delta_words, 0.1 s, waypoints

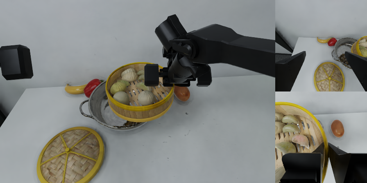R 83 378 414, -8 85 52, 100 9 0, 5. L -314 214 312, -6 65 76, 100 1 7, 86. Camera 549, -5 70 71, 100 8 0

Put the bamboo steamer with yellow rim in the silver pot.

R left 33 down 9 away 27 tipaway 0 close 5
